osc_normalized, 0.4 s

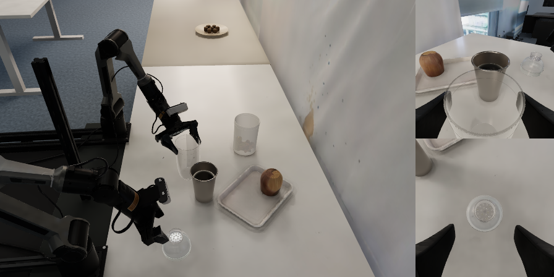R 213 -260 124, 48 9 -87, 19 -98 0, 76. L 289 57 137, 48 -83 -30, -87 -50 -1, 85. Camera 299 -783 851, 6 77 -63, 100 -7 1

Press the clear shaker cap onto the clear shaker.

[0.131, 0.022, -0.137, -0.005, -0.019, -0.017, -0.50, -0.007, -0.001, 0.003, -0.001, -0.009, -0.010, 0.10]
